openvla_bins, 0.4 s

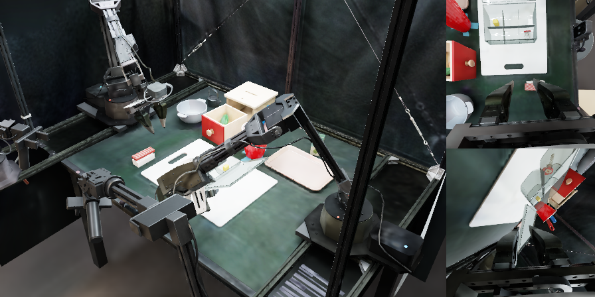R -25 108 1237, 48 9 87, -27 -93 25, 22. L -215 -68 1417, 36 89 27, -65 45 -61, 45. Camera 891, 0 -81 -58

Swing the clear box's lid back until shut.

119 118 129 96 110 86 88 128 128 128 128 128 128 194
